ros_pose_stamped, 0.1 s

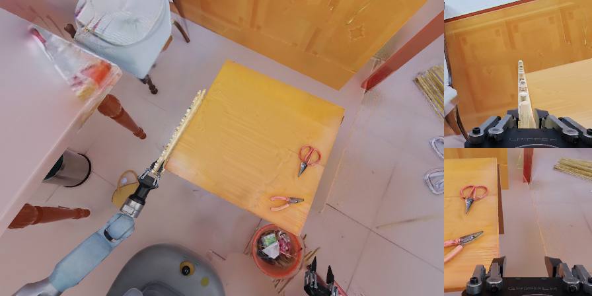R 456 -405 154, 79 -5 -62, -6 -100 0, 50. L 510 296 50, 100 3 -7, 2 -97 -24, 22. Camera 460 -28 958, 23 13 -96, 47 -88 0
right_pose: {position: {x: 0.4560, y: -0.4046, z: 0.1536}, orientation: {x: 0.898, y: -0.028, z: 0.438, w: 0.013}}
right_gripper: {position: 0.0501}
left_pose: {position: {x: 0.5100, y: 0.2962, z: 0.0496}, orientation: {x: -0.727, y: 0.076, z: -0.677, w: 0.093}}
left_gripper: {position: 0.0215}

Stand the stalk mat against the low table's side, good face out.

right_pose: {position: {x: 0.4560, y: -0.4046, z: 0.1535}, orientation: {x: 0.898, y: -0.028, z: 0.438, w: 0.013}}
right_gripper: {position: 0.0497}
left_pose: {position: {x: 0.4998, y: 0.2996, z: 0.0318}, orientation: {x: -0.736, y: 0.076, z: -0.666, w: 0.097}}
left_gripper: {position: 0.0000}
